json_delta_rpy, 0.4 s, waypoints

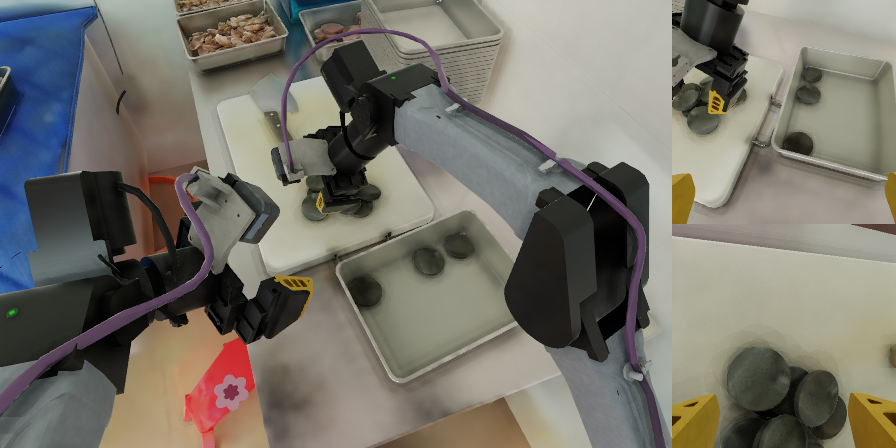R 455 130 106, 17 52 -84, 87 31 37, 61. L 254 158 218, 57 -67 -48, -75 -66 2, 93. Camera 27 81 593, 58 3 -81, 3 -100 -1

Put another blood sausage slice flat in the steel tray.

{"right": {"position": {"x": 5.2, "y": 3.0, "z": -51.8}, "rotation": {"roll": -1.3, "pitch": 4.1, "yaw": -9.7}, "grip": 0.67}, "left": {"position": {"x": -0.1, "y": -0.3, "z": 0.2}}}
